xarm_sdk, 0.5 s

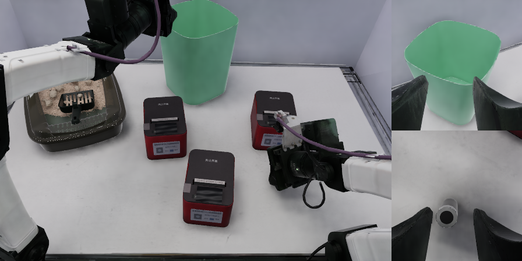R 244 -230 35, 63 28 -73, 39 -92 -1, 47. L 483 63 345, 89 -45 7, -45 -89 0, 47. Camera -243 3 699, 69 -2 -72, -1 -100 2
right.set_servo_cartesian([243.5, -229.6, 34.9, -179.2, -43.4, 22.6])
right.set_gripper_position(436)
left.set_servo_cartesian([483.0, 62.5, 344.8, -0.9, -86.0, 154.3])
left.set_gripper_position(436)

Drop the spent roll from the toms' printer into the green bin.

right.set_servo_cartesian([251.5, -225.5, 27.3, -179.5, -45.3, 23.0])
right.set_gripper_position(35)
left.set_servo_cartesian([483.0, 62.5, 344.8, 0.1, -86.1, 153.4])
left.set_gripper_position(434)
